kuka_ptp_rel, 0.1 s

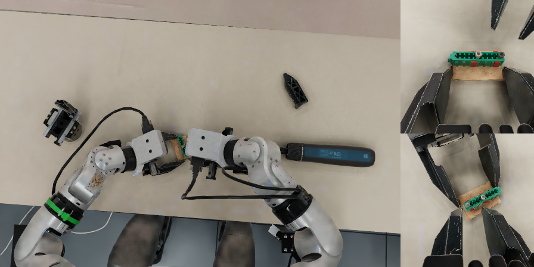R joints -48 -33 40 -7 12 47 57, 272 20 43, 0 70 -71, 100 -1 -1, 18. L joints -18 42 -25 -9 -22 28 -41, 278 58 9, 36 -77 -53, -90 -43 2, 50. Camera 127 -15 1010, 19 3 -98, 15 -99 0

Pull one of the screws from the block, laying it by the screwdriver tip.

R: PTP_REL {A1 0.03, A2 0.07, A3 0.09, A4 -0.01, A5 0.00, A6 -0.03, A7 -0.08}
R: GRIP(17.1)
L: GRIP(7.0)
